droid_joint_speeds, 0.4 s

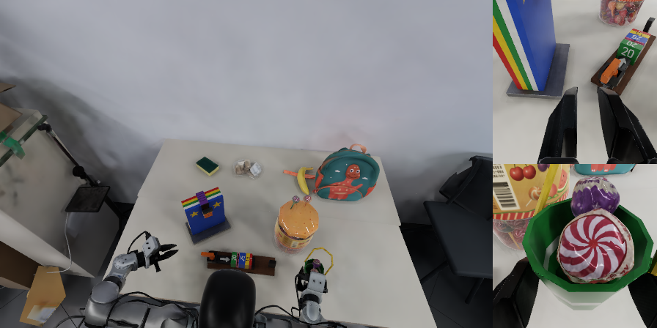R joints 13 -101 50 -38 61 -53 -54, 224 -273 99, 91 -19 -36, -20 -98 1, 62. L joints -50 106 -88 3 -91 -40 -56, 250 228 127, 52 -78 -36, -83 -56 3, 15. Camera -78 -38 1030, 64 3 -77, 8 -100 3

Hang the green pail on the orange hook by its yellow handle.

[0.05, -0.35, 0.04, -0.16, -0.18, -0.10, 0.30, 0.74, 0.00, 0.00, 0.00, 0.00, 0.00, 0.00, 0.00, 0.82]
